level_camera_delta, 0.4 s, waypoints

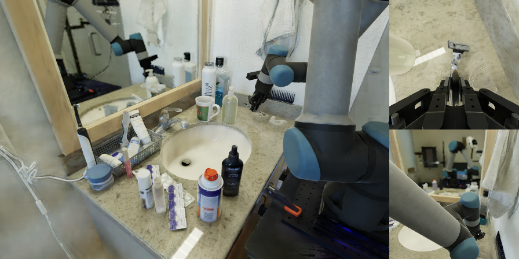R 300 426 929, -13 97 22, 86 -1 51, 14. Camera 490, 0 51 86, 100 0 0

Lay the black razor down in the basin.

R454490389497482498486
